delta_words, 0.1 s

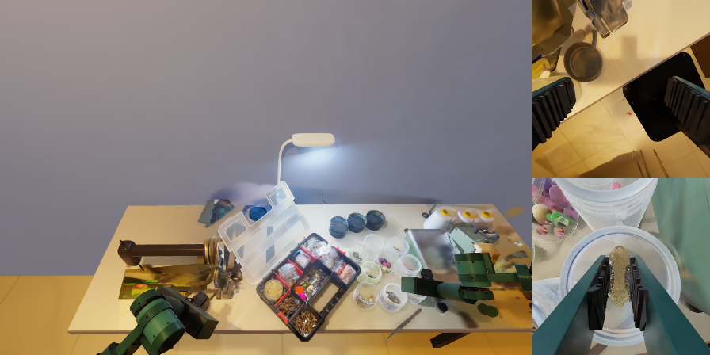R 484 845 335, 8 91 42, 98 0 -19, 17. L -187 782 231, 13 97 21, 86 0 -51, 80. Base. Camera 899, 0 71 71, 100 1 0

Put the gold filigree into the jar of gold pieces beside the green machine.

R tipaway 0 open 13 L right 0 tipaway 0 B500500500
